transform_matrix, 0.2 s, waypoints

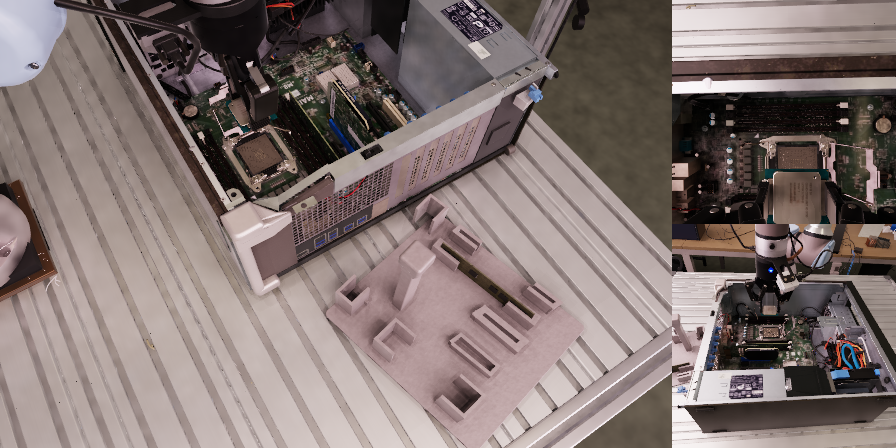R 374 -68 131, 1 0 -100, 1 100 0, 48. Camera 251 -465 617, 24 38 -89, 86 -52 1
matrix: -1.000 0.009 0.008 0.374 0.009 1.000 -0.003 -0.068 -0.008 -0.002 -1.000 0.131; gripper: 0.048

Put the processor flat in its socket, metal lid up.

matrix: -1.000 0.021 0.004 0.374 0.021 1.000 -0.001 -0.064 -0.004 -0.001 -1.000 0.063; gripper: 0.008
